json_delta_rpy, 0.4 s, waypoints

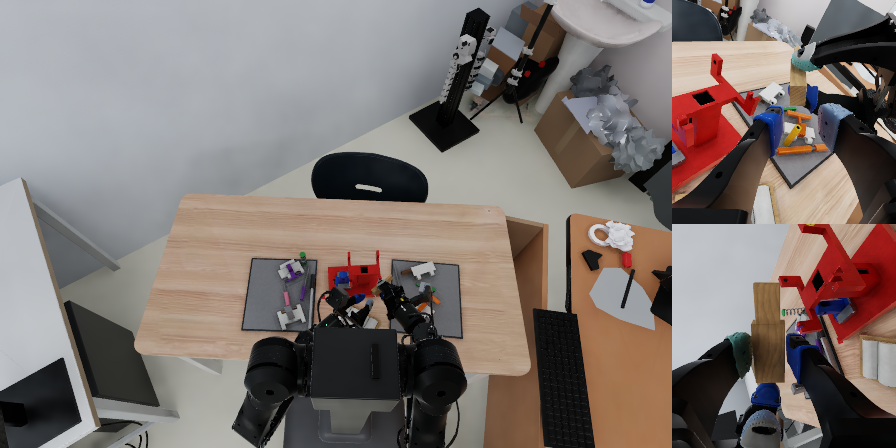R 249 -87 211, 78 49 -38, -26 -29 -92, 22. L 213 -38 211, 64 -75 -14, -66 -64 39, 25. Camera -111 17 1246, 47 2 -88, 2 -100 -2

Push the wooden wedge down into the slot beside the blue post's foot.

{"right": {"position": {"x": 0.3, "y": -0.5, "z": 0.8}, "rotation": {"roll": -0.1, "pitch": -0.3, "yaw": 0.1}, "grip": 0.00}, "left": {"position": {"x": 20.9, "y": -22.0, "z": -5.0}, "rotation": {"roll": 0.0, "pitch": -0.6, "yaw": -0.5}, "grip": 0.26}}
